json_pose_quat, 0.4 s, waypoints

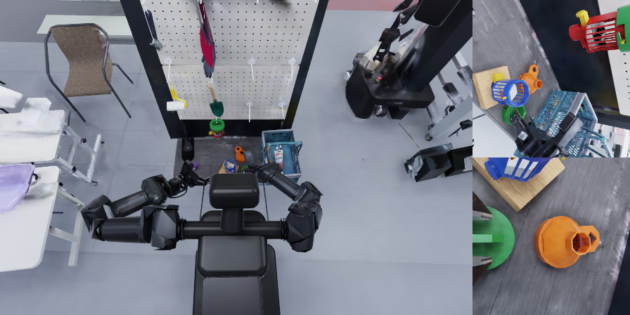R 472 -78 43, 47 17 -87, 34 -94 0, 39. L 381 168 234, 63 -56 -53, -66 -75 1, 107. Camera -184 -17 1480, 46 1 -89, 0 -100 0
{"right": {"position": [0.472, -0.078, 0.043], "rotation": [0.044, -0.951, -0.169, -0.256], "gripper": 0.039}, "left": {"position": [0.381, 0.168, 0.234], "rotation": [0.173, 0.820, -0.308, 0.451], "gripper": 0.107}}

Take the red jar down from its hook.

{"right": {"position": [0.455, -0.077, 0.093], "rotation": [0.045, -0.951, -0.171, -0.255], "gripper": 0.080}, "left": {"position": [0.380, 0.167, 0.234], "rotation": [0.172, 0.817, -0.306, 0.457], "gripper": 0.106}}
